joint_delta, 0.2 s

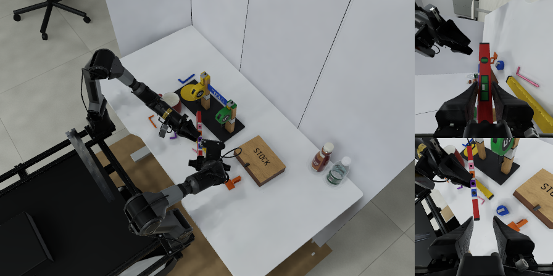R joints 3 63 -41 39 61 -63, 207 -187 144, 26 55 -79, 76 -62 -18, 40. L joints -42 99 -40 44 -48 64, 245 -57 112, 27 -93 -25, -13 23 -97, 28. Camera -151 -672 1291, 31 42 -85, 81 -59 0

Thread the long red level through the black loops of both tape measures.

R497497516523519462501 L500494502496499503472
